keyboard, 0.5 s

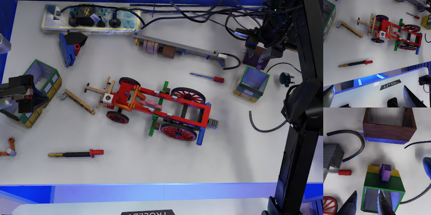R 306 740 465, -5 100 -3, 96 4 -29, 28. L -221 547 232, 41 86 31, 91 -41 -6, 86. Camera 856, 5 92 38, 100 -6 0

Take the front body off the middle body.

R> d24 f1 w1 k1 e7 l1 L> a27 f48 w38 e7 j9
